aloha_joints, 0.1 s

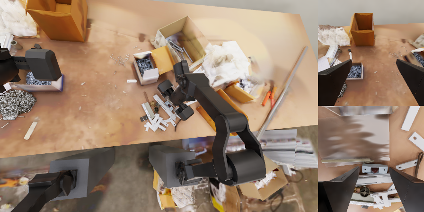R joints 5 104 62 -51 -4 60, 292 -189 21, -5 6 -100, -81 -58 0, 58. L joints 1 69 73 -43 1 1, 351 233 292, 77 0 -63, -1 -100 0, 86. Camera 141 -21 630, 23 -18 -96, -4 -98 17
[0.015, 1.200, 1.273, -0.756, 0.019, 0.015, 1.00, 0.095, 1.808, 1.087, -0.893, -0.070, 1.042, 0.67]

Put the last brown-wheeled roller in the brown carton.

[0.015, 1.200, 1.273, -0.756, 0.019, 0.015, 1.00, 0.096, 1.814, 1.083, -0.886, -0.070, 1.038, 0.69]
